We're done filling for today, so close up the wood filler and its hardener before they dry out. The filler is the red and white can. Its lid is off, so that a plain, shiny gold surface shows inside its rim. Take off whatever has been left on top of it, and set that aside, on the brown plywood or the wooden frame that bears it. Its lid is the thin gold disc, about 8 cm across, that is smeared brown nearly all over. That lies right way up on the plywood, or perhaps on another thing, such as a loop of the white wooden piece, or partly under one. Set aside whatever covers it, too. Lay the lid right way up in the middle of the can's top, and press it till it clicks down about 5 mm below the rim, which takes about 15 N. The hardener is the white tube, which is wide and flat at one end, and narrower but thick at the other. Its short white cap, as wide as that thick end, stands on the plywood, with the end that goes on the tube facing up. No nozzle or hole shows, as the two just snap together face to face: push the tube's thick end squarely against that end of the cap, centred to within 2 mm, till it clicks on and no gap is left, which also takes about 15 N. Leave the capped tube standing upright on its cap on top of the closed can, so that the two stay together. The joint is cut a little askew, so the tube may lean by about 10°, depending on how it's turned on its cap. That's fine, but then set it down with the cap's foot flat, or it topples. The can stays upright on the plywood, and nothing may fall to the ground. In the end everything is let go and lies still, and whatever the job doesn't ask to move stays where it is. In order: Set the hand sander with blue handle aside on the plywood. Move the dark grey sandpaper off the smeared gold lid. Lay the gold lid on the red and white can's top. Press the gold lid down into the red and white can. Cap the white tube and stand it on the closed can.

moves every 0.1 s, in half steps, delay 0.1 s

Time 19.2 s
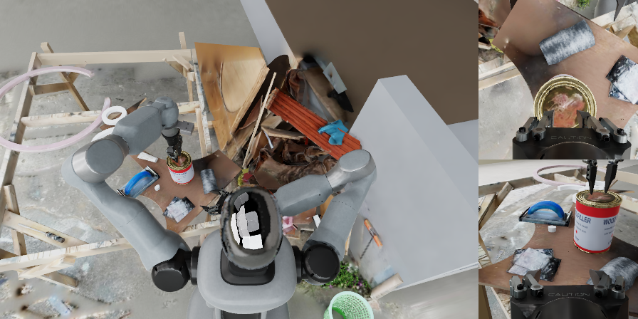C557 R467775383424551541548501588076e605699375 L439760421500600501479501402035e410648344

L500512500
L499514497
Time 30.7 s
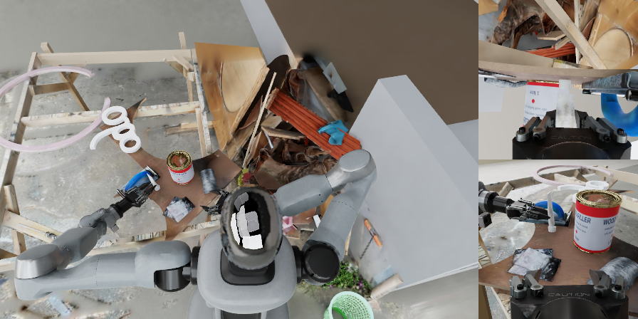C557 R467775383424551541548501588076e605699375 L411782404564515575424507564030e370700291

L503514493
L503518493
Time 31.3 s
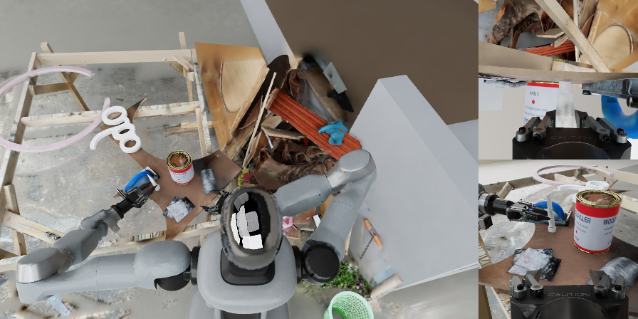C557 R467775383424551541548501588076e605699375 L411782404564513576424506564030e370704290

L502530486493502501490
L504528486493502501490
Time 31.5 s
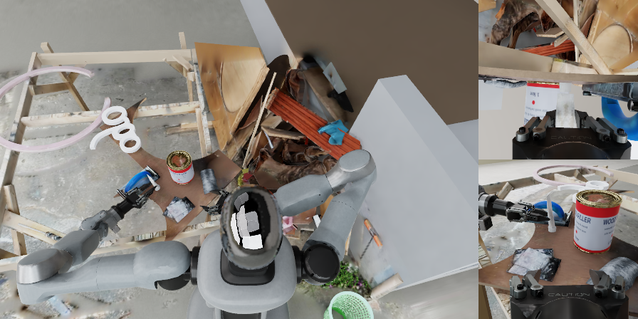C557 R467775383424551541548501588076e605699375 L411783403564513576423506564030e370704289

L502510496495500502490
L498496504495500502490
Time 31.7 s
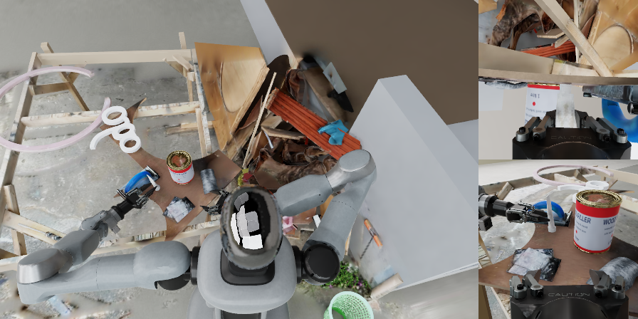C557 R467775383424551541548501588076e605699375 L411783403564513575424506564030e370704289

L498484504
L499474502
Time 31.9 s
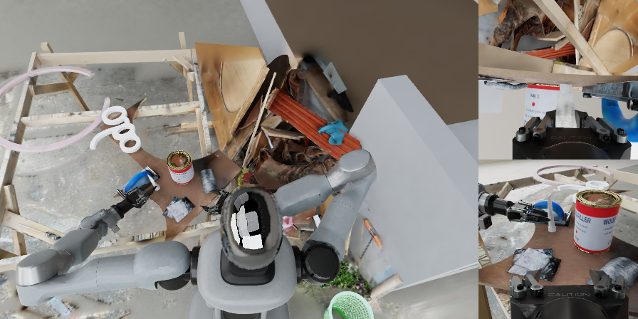C557 R467775383424551541548501588076e605699375 L411783404564515575424507564030e370704288

L504472500
L505472498
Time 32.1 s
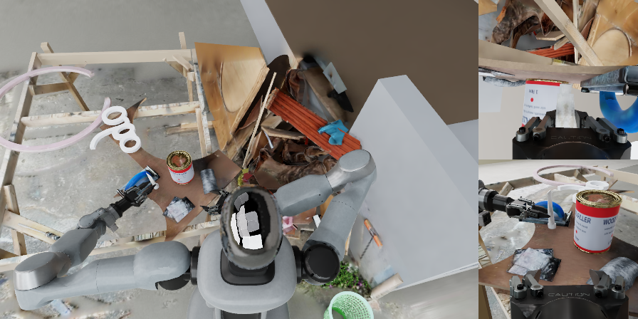C557 R467775383424551541548501588076e605699375 L410780404564516575423507564030e370703286

L503484497
L503494497
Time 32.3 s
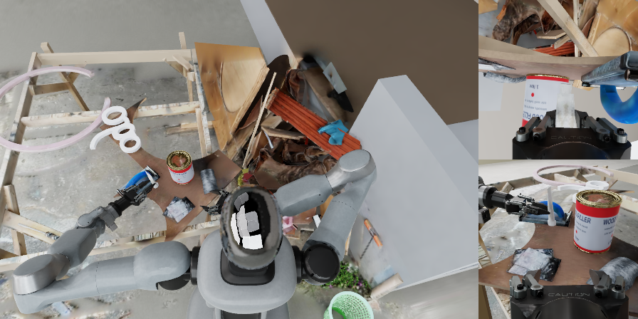C557 R467775383424551541548501588076e605699375 L410778404564515575423507564030e370703284

L505500498
L505500498
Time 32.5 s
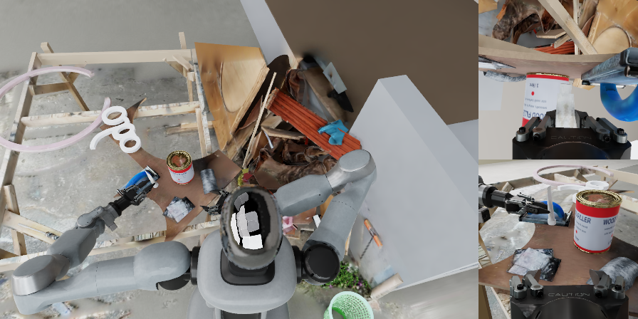C557 R467775383424551541548501588076e605699375 L410777404564515575423507564030e371702283

L503500497
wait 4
L503474499
L503448499
L501408503
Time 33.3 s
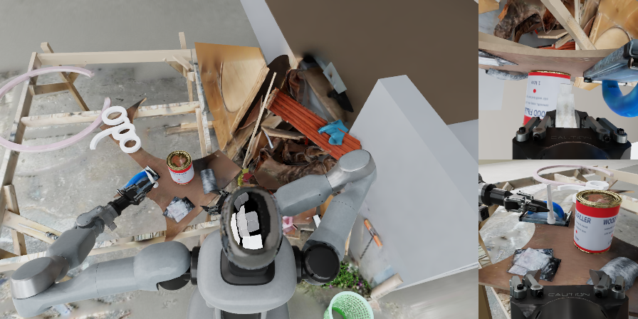C557 R467775383424551541548501588076e605699375 L410774404564516575423507564030e371702281

L504384502
L518374510
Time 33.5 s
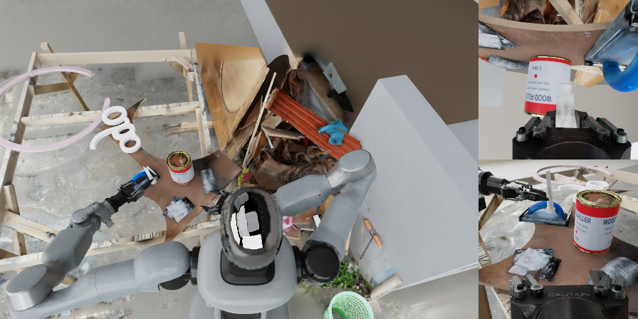C557 R467775383424551541548501588076e605699375 L410765404564516575423508564030e373700275

L531378518
L564412539501502498490
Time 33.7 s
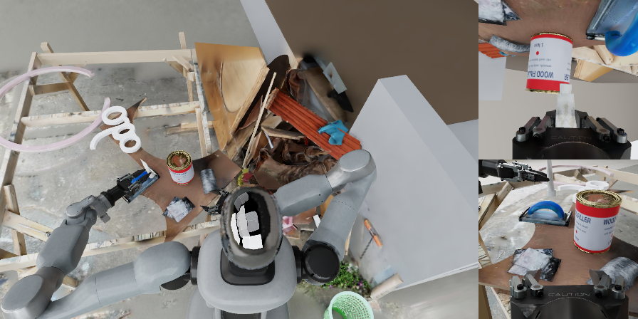C557 R467775383424551541548501588076e605699375 L412752405564516575423508564030e375699269

L585446555e488494532
L604478557499504497490e481498557
